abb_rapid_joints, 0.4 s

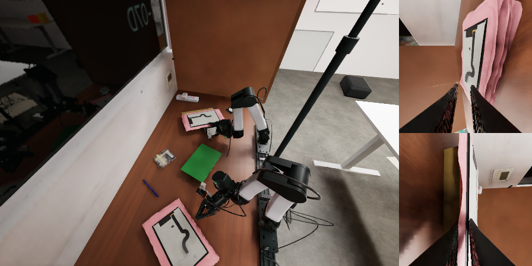R joints 6 121 19 81 43 -70, 360 -325 53, 76 -60 -26, 14 -25 96, 13. L joints -20 94 17 38 -62 53, 303 293 91, 65 70 -31, -19 -25 -95, 20. Camera 257 492 835, 15 -67 -73, -98 -21 0
T_ROB_R: MoveAbsJ [5.7,121.4,19.4,81.0,42.8,-69.7], vmax, fine, tool0;
T_ROB_R: g_MoveTo 13.2;
T_ROB_L: MoveAbsJ [-20.3,94.1,16.8,38.2,-61.6,53.3], vmax, fine, tool0;
T_ROB_L: g_MoveTo 19.7;

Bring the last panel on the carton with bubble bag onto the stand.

T_ROB_R: MoveAbsJ [5.1,116.0,19.7,76.3,41.8,-70.5], vmax, fine, tool0;
T_ROB_R: g_MoveTo 0.0;
T_ROB_L: g_MoveTo 20.3;
